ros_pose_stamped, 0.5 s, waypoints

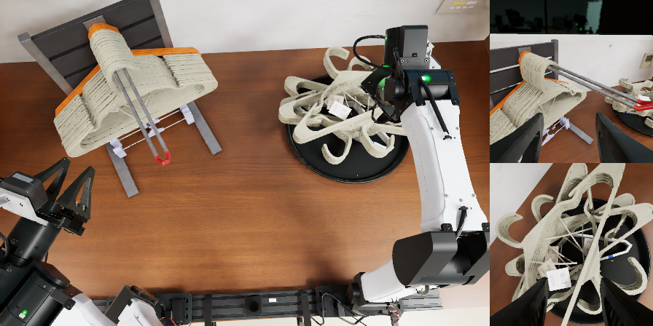R 424 -306 267, 51 -25 -82, -73 -63 -26, 45. L 223 279 395, 92 -39 -6, -39 -92 6, 46. Camera 24 13 900, 36 -1 -93, -5 -100 -1
right_pose: {position: {x: 0.4242, y: -0.3058, z: 0.2668}, orientation: {x: -0.853, y: 0.428, z: -0.299, w: 0.001}}
right_gripper: {position: 0.0452}
left_pose: {position: {x: 0.2232, y: 0.2794, z: 0.3951}, orientation: {x: 0.719, y: -0.123, z: 0.665, w: 0.158}}
left_gripper: {position: 0.0458}

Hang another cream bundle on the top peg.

right_pose: {position: {x: 0.4242, y: -0.3445, z: 0.2582}, orientation: {x: -0.816, y: 0.533, z: -0.223, w: 0.039}}
right_gripper: {position: 0.0457}
left_pose: {position: {x: 0.2232, y: 0.2794, z: 0.3952}, orientation: {x: 0.719, y: -0.122, z: 0.665, w: 0.159}}
